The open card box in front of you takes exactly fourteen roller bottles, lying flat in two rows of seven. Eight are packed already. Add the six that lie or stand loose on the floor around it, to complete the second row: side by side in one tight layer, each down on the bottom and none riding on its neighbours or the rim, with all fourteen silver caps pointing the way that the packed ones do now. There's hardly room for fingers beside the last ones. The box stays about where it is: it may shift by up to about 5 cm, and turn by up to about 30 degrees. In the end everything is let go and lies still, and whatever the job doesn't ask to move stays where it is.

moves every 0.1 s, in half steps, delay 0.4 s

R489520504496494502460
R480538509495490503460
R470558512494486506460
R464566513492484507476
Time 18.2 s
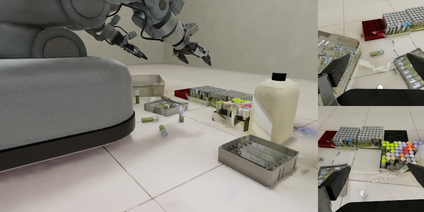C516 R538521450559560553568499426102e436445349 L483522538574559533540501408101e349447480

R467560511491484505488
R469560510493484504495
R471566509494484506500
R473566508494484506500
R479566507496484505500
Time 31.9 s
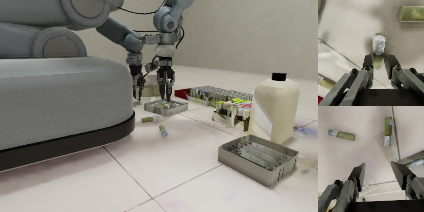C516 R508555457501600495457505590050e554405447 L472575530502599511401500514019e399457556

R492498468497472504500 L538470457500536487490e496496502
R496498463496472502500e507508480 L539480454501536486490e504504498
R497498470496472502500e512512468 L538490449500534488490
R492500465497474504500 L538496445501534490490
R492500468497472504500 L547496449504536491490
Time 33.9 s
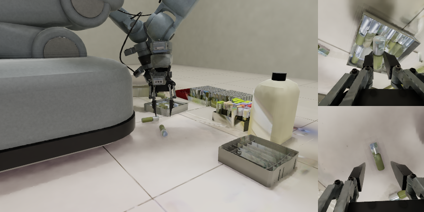C516 R505564430501599486400502505050e556417437 L502561497527596495536495593019e431449564

R500518504499484503500 L518512488501522506490
R503518501499484503500e499518485 L523510483501522506490
R504512498500490500500e504518470 L515508499503512505490e561466487
R501514497 L504512500500508504490e556462490
R499518503 L502512508502508504490
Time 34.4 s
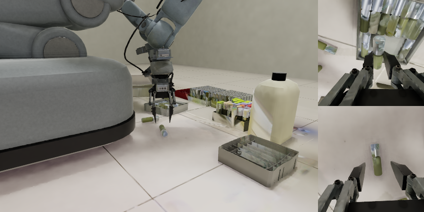C516 R504569429501599484401499489050e555422436 L509562489520597491555497584019e450443562

R503518501 L499514510502508504490
R501516502e501520472 L499512503501508502490e539472488
R499516503e501520468 L500510504501506502490e543468488
R500516500 L502510508502506504490
R501514502 L500510509500504504490
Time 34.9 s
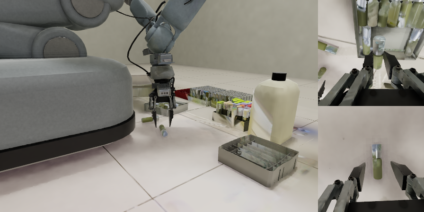C516 R505572429502599484401499483050e554426433 L512564487516598489563498577019e463437559

R503508501 L498506505
Re500506488 L499502507e512488498
Re500504488 L497502504e511488499
L498502505
L497502506
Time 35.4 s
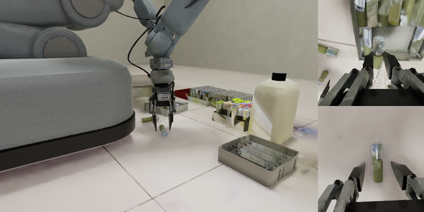C516 R505576429502599484401499483050e554429430 L512566486514598488567500574019e469434556

L497502504
hold
hold
hold
hold
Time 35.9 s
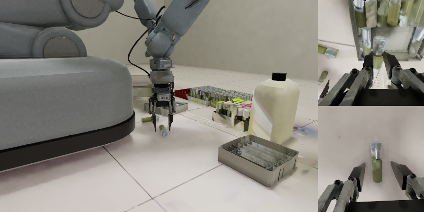C516 R505576429501599484401499483050e554430428 L512567487513598488567500574019e471432556

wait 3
L497504504496500493490
L497508506491502487490
L487514509489502488490
L484516504488500491490
L486510499493500495490
L490510499
